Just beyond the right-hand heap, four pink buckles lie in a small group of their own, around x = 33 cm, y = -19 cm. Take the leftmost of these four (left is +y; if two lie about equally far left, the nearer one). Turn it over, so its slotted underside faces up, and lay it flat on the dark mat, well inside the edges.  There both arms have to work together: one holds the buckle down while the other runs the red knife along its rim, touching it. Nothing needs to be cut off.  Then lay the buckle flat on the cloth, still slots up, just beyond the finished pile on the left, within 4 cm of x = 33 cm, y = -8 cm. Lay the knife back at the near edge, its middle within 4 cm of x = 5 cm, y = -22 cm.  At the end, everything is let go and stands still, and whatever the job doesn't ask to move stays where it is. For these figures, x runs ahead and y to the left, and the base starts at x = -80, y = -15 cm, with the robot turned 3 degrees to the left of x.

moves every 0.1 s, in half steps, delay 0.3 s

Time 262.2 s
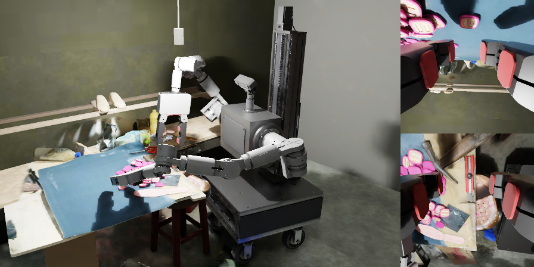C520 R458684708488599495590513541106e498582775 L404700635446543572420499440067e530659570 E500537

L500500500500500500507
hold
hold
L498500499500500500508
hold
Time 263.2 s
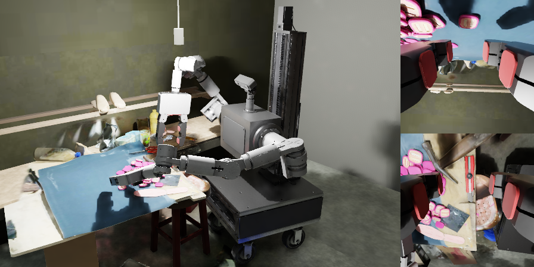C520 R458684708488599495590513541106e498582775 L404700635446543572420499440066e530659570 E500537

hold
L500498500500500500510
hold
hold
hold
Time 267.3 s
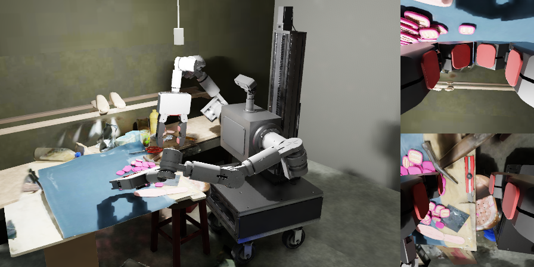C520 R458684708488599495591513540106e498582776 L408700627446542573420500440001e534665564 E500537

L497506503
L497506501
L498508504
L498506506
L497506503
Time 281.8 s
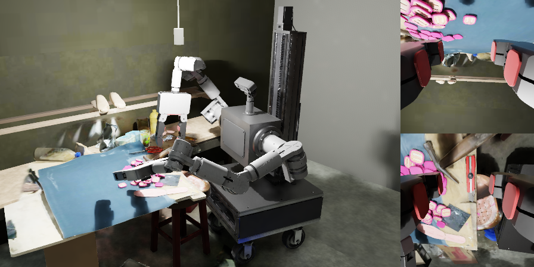C520 R458684707488599494591514540106e499586775 L415687625445541573420500440106e537668557 E500537

done
